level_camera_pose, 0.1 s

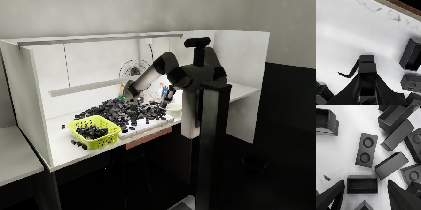R -3 731 1734, -42 91 -3, -11 -1 99, 58. L -177 715 1613, 0 100 -1, -48 -1 -88, 21. Camera 753, 0 34 94, 100 0 0
R499683684458591497489499599058 L456679653500600499452499412021

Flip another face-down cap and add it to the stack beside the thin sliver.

R499684683458591495488500599059 L456679653501600499452499412015
